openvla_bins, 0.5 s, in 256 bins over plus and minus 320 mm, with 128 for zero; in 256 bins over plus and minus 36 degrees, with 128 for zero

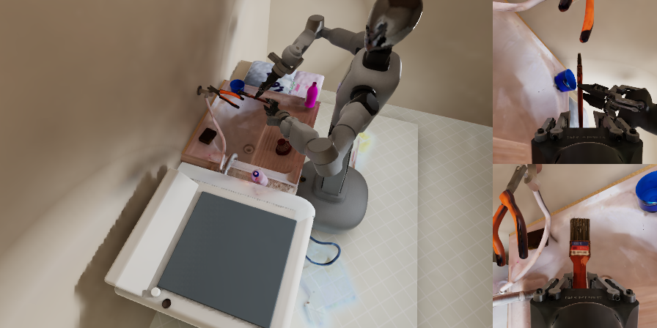R 55 -369 1535, -56 54 63, 47 -41 78, 23. L 102 -334 1503, -35 -57 75, 17 -82 -54, 38. Camera 1261, 0 -55 -84

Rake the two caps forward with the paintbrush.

128 128 128 128 128 128 0 124 123 136 127 129 127 0
